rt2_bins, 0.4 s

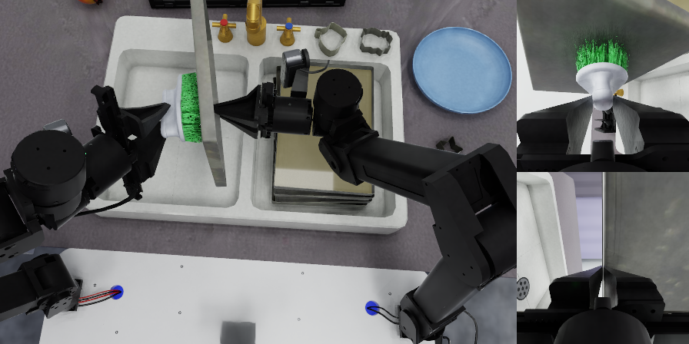R 287 49 192, 2 100 -1, 1 1 100, 2. L 229 108 283, 78 -51 -36, -44 -4 -90, 23. Camera -14 -32 816, 31 2 -95, 7 -100 1

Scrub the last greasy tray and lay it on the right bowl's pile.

0 129 128 128 128 128 127 255 216 144 127 128 131 128 255
